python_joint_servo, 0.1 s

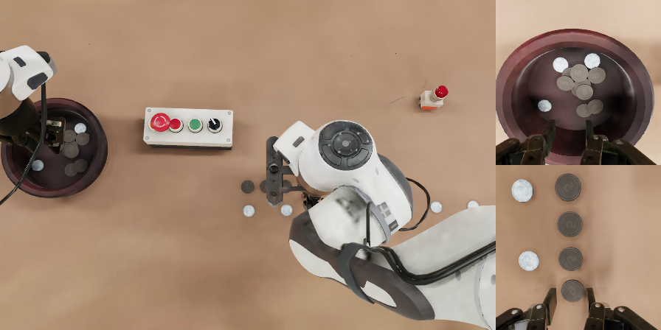R joints 30 17 4 -141 -2 156 -54, 390 -252 18, 0 -1 -100, 100 3 0, 39. L joints -14 16 -17 -123 -2 126 -29, 441 258 109, -22 -1 -98, 2 -100 1, 38. Camera 267 -113 892, 18 -2 -98, 2 -100 2
right.servo_j([0.525, 0.291, 0.073, -2.460, -0.035, 2.731, -0.950])
right.gripper.move(0.039)
left.servo_j([-0.242, 0.279, -0.295, -2.140, -0.031, 2.200, -0.513])
left.gripper.move(0.038)

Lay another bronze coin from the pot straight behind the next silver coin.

right.gripper.move(0.038)
left.servo_j([-0.282, 0.273, -0.292, -2.214, 0.052, 2.360, -0.476])
